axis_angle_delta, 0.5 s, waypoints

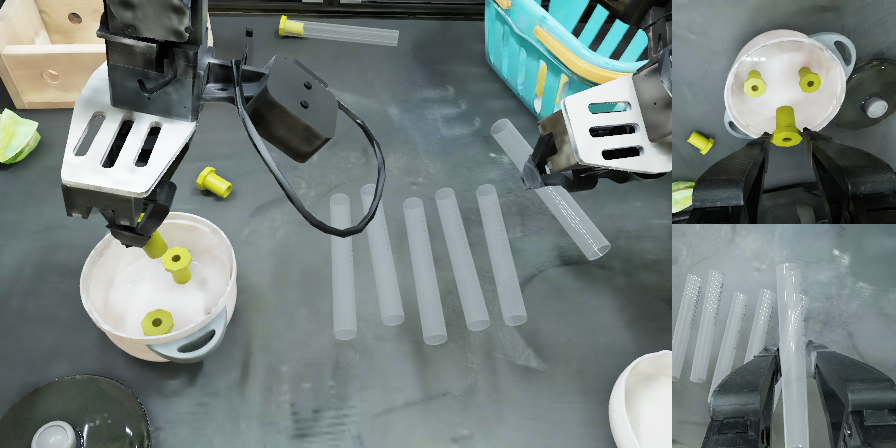R 55 -175 88, 41 37 -83, 36 -91 -22, 18. L -13 133 107, -10 16 -98, -99 3 11, 23. Camera -266 1 426, 62 -2 -78, 0 -100 2

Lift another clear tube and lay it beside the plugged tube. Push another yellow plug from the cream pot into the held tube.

right position: 1.0 3.9 4.9; rotation: -0.13 -0.14 0.98 34.6; gripper: 0.0
left position: 3.4 -4.2 3.7; rotation: -0.66 0.58 0.48 35.5; gripper: 0.0
